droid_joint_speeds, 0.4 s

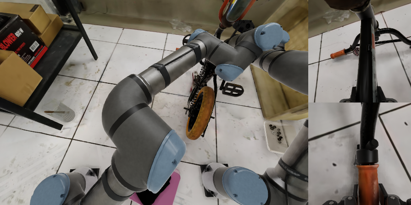R joints -108 -136 -78 -45 107 -72, 726 -620 28, 27 21 -94, 81 -57 11, 33. L joints -138 -141 -44 -56 120 -15, 611 -361 260, 65 1 -76, -33 -90 -30, 32. Camera 76 -9 741, 44 -3 -90, -3 -100 2

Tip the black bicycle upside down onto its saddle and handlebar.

[0.00, 0.00, 0.00, 0.00, 0.00, 0.00, 1.00, 0.00, 0.00, 0.00, 0.01, 0.00, 0.00, 1.00]
